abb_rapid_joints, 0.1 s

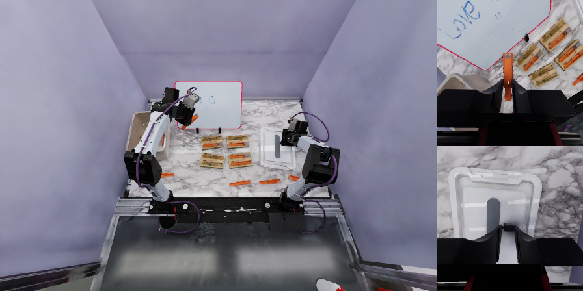R joints -14 95 50 -8 -8 -9, 373 -374 39, 61 0 -79, -3 -100 -3, 31. L joints -10 96 95 -51 18 25, 406 196 225, 52 -40 -76, -65 -76 -4, 22. Camera -169 40 957, 49 0 -87, -1 -100 0
T_ROB_R: MoveAbsJ [-13.6,94.9,50.4,-7.9,-8.4,-8.6], vmax, fine, tool0;
T_ROB_R: g_MoveTo 31.3;
T_ROB_L: MoveAbsJ [-10.0,96.0,95.0,-50.7,18.1,24.5], vmax, fine, tool0;
T_ROB_L: g_MoveTo 21.7;

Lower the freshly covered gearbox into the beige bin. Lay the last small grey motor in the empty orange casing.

T_ROB_R: MoveAbsJ [-12.7,94.6,50.2,-6.1,-6.2,-8.4], vmax, fine, tool0;
T_ROB_R: g_MoveTo 48.5;
T_ROB_L: MoveAbsJ [0.5,93.4,94.6,-54.6,13.1,20.9], vmax, fine, tool0;
T_ROB_L: g_MoveTo 0.0;
